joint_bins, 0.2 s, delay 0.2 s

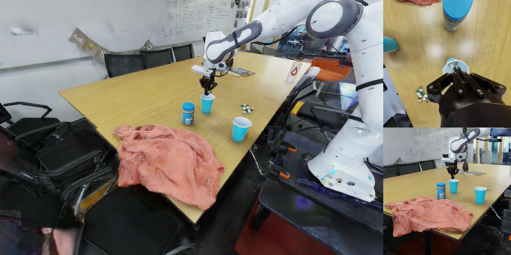R joints -10 36 3 -87 -2 125 89, 704 -93 151, 1 2 -100, 99 -12 1, 8. Camera 257 697 565, 45 -65 -61, -80 -60 4

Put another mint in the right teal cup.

128 128 128 128 128 128 128 0
